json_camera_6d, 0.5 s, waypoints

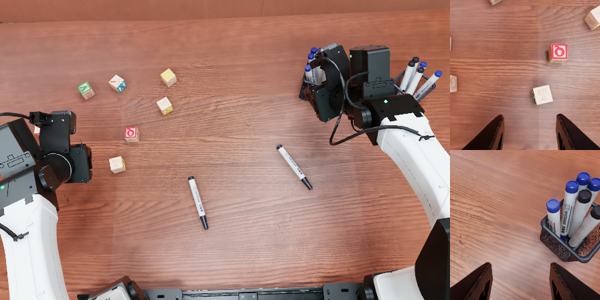R 201 -126 813, -30 -28 91, 89 -42 16, 41. L -298 9 766, 2 -24 97, 100 -4 -3, 35. Camera 896, -3 -35 -94
{"right": {"position": [0.201, -0.126, 0.813], "rotation": [-0.342, -0.863, -0.372, 0.892, -0.423, 0.161], "gripper": 0.041}, "left": {"position": [-0.298, 0.009, 0.766], "rotation": [-0.040, -0.970, -0.241, 0.999, -0.035, -0.026], "gripper": 0.035}}

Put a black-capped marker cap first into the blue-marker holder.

{"right": {"position": [0.147, -0.032, 0.856], "rotation": [-0.533, -0.781, 0.326, 0.845, -0.511, 0.157], "gripper": 0.041}, "left": {"position": [-0.298, 0.009, 0.766], "rotation": [-0.041, -0.969, -0.242, 0.999, -0.035, -0.026], "gripper": 0.036}}
